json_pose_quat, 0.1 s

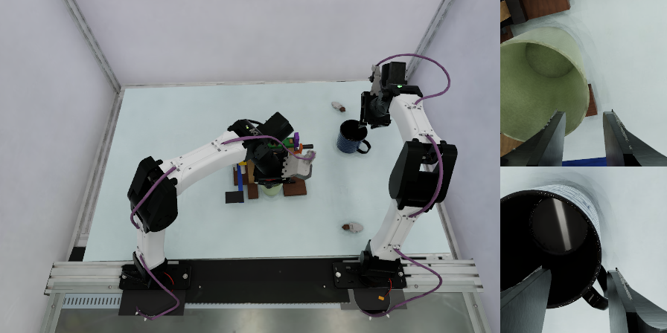R 450 -349 128, 50 1 -86, -7 -100 -5, 34. L 244 -33 130, -4 -42 -91, -98 18 -4, 22. Camera -185 7 961, 50 2 -87, 0 -100 -3
{"right": {"position": [0.450, -0.349, 0.128], "rotation": [0.016, -0.964, 0.040, -0.261], "gripper": 0.034}, "left": {"position": [0.244, -0.033, 0.130], "rotation": [0.153, 0.624, -0.751, 0.151], "gripper": 0.022}}

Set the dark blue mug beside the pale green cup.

{"right": {"position": [0.450, -0.359, 0.110], "rotation": [0.015, -0.965, 0.043, -0.258], "gripper": 0.031}, "left": {"position": [0.243, -0.033, 0.130], "rotation": [0.153, 0.624, -0.752, 0.150], "gripper": 0.023}}
